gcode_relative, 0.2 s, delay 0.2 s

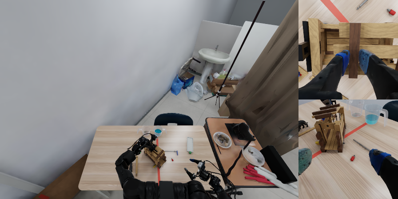R 227 -217 192, 62 76 -21, 76 -64 -8, 81. L 360 47 155, 16 -39 -91, -67 -72 19, 14. Camera -109 75 1221, 70 2 -71, 3 -100 1

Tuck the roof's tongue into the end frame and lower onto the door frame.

T1 G91 G1 X-1.4 Y0.0 Z-0.8 A-0.1 B0.2 C0.0 S80.4
T2 G91 G1 X2.9 Y4.5 Z-10.0 A0.1 B0.4 C0.2 S0.0
